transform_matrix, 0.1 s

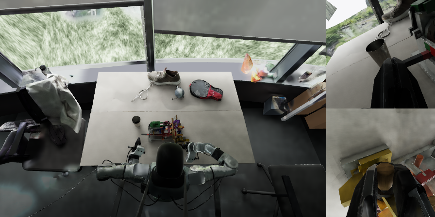R 199 -93 66, 19 52 -83, -12 85 51, 17. L 211 189 119, 100 -4 -9, -8 -89 -45, 0. Camera -92 37 1154, 46 1 -89, 7 -100 2
right matrix: -0.976 -0.115 0.187 0.199 0.000 0.852 0.524 -0.093 -0.219 0.512 -0.831 0.066; gripper: 0.017
left matrix: 0.062 -0.077 0.995 0.211 -0.455 -0.889 -0.040 0.189 0.888 -0.451 -0.090 0.119; gripper: 0.000

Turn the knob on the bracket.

right matrix: -0.975 -0.103 0.195 0.200 0.011 0.859 0.512 -0.096 -0.220 0.502 -0.837 0.064; gripper: 0.000
left matrix: 0.062 -0.076 0.995 0.211 -0.457 -0.889 -0.040 0.190 0.888 -0.452 -0.090 0.119
